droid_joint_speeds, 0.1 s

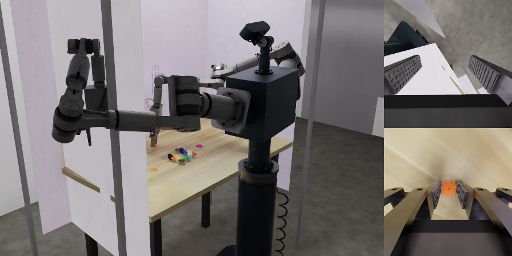R joints -24 90 67 -41 38 88 3, 600 -114 35, 10 5 -99, 48 -88 0, 29. L joints 21 13 -56 -106 70 -111 -8, 278 505 311, 1 0 -100, 66 75 0, 81. Camera -717 1386 840, 55 -76 -34, -81 -58 0

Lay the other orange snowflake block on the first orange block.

[0.01, 0.23, -0.15, -0.44, -0.02, 0.28, 0.52, 0.67, 0.00, 0.00, 0.00, 0.00, 0.00, 0.00, 0.00, 0.00]
